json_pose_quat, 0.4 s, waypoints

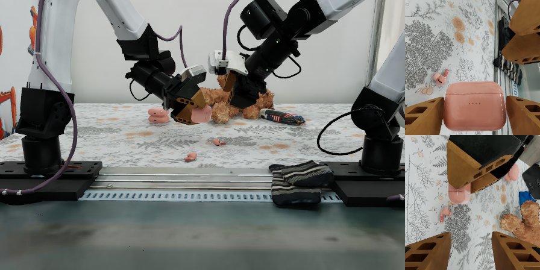R 202 -45 127, 48 56 -67, 77 10 63, 39. L 215 27 85, -33 -80 -50, -72 -13 68, 60. Camera -617 -5 263, 96 3 -27, 3 -100 0
{"right": {"position": [0.202, -0.045, 0.127], "rotation": [0.036, 0.537, 0.741, 0.402], "gripper": 0.039}, "left": {"position": [0.215, 0.027, 0.085], "rotation": [0.496, 0.749, -0.433, 0.069], "gripper": 0.060}}

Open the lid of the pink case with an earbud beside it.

{"right": {"position": [0.211, -0.032, 0.120], "rotation": [0.027, 0.539, 0.738, 0.405]}, "left": {"position": [0.222, 0.023, 0.101], "rotation": [0.552, 0.722, -0.416, 0.032], "gripper": 0.050}}
